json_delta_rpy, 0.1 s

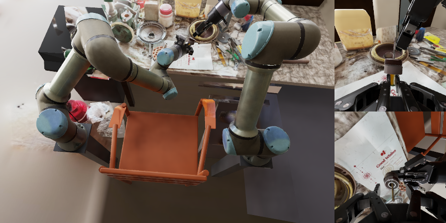R 631 -144 142, -22 60 -77, -73 42 54, 60. L 597 -106 83, 75 -43 -50, -50 -87 0, 12. Camera -258 -27 984, 41 2 -91, 7 -100 1

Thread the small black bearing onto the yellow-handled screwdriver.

{"right": {"position": {"x": -0.8, "y": -20.4, "z": 9.0}, "rotation": {"roll": -4.3, "pitch": 0.4, "yaw": -0.6}}, "left": {"position": {"x": -1.6, "y": 0.5, "z": -0.5}, "rotation": {"roll": 1.4, "pitch": 2.5, "yaw": 0.0}, "grip": 0.00}}
